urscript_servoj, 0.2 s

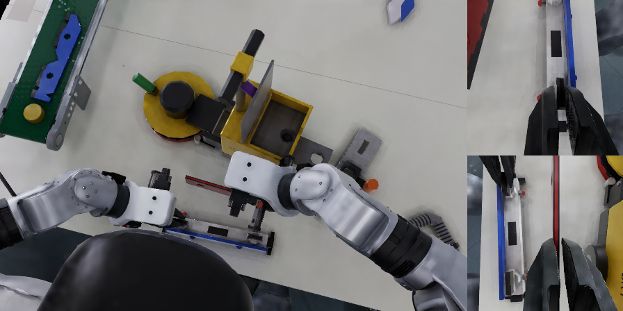R joints -55 -55 53 -29 44 52 32, 213 -16 112, 1 62 -78, 100 -4 -2, 5. L joints -11 66 -38 -28 -19 16 -42, 155 71 60, 3 -71 -71, -100 -3 -1, 6. Camera 83 -36 761, 27 7 -96, 24 -97 0
servoj([-0.9587, -0.9619, 0.9209, -0.5051, 0.7693, 0.9114, 0.5602]) # right
rq_move(240) # right
servoj([-0.1980, 1.1602, -0.6704, -0.4824, -0.3317, 0.2866, -0.7281]) # left
rq_move(235) # left

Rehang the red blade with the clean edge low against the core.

servoj([-0.7534, -1.1304, 0.6705, -0.4545, 0.9957, 0.6867, 0.7047]) # right
rq_move(255) # right
servoj([-0.1989, 1.1739, -0.6586, -0.4918, -0.3434, 0.3053, -0.7396]) # left
rq_move(202) # left
